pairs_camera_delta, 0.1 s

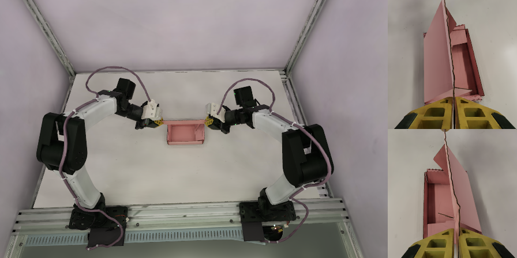R 53 -26 912, -81 14 57, 9 -93 35, 0. L -132 -26 916, 78 31 54, -11 93 -36, 0. Camera 900, 1 -53 -85

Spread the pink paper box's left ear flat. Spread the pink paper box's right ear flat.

R: position x=+2 y=-19 z=-4 rotation rx=+7.4 ry=+1.1 rz=-0.5 | L: position x=+5 y=-36 z=-5 rotation rx=+11.0 ry=+1.9 rz=-2.9
